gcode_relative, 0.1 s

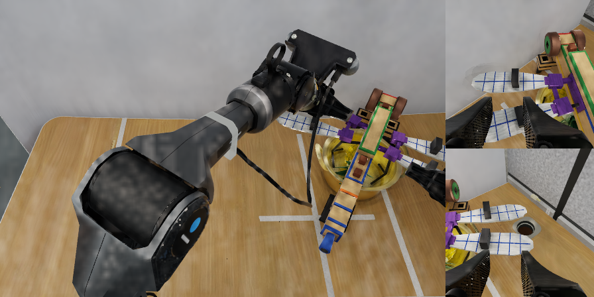R 233 -334 191, 63 -47 -62, -59 -81 1, 31. L 419 -126 203, 59 -44 -67, -60 -80 0, 30. Camera -51 43 661, 60 0 -80, 0 -100 0

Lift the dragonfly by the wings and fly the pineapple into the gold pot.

M2
